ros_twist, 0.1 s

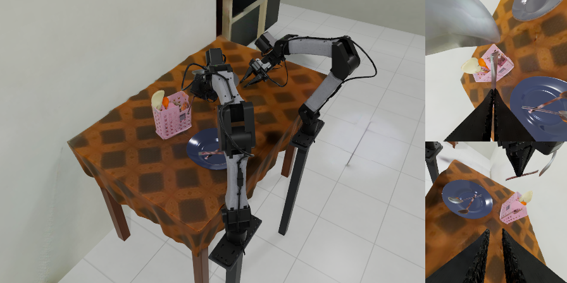R 275 -204 220, 38 80 -46, 85 -10 52, 23. L 371 -4 251, 68 -22 -70, -70 -49 -53, 4. Camera -258 837 983, 40 -61 -68, -84 -55 0

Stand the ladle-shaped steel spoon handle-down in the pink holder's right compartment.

right_twist: {linear: {x: 0.000, y: 0.000, z: 0.000}, angular: {x: 0.00, y: 0.00, z: 0.00}}
right_gripper: {position: 0.024}
left_twist: {linear: {x: 0.066, y: -0.021, z: 0.029}, angular: {x: -0.57, y: 0.02, z: 0.35}}
left_gripper: {position: 0.000}
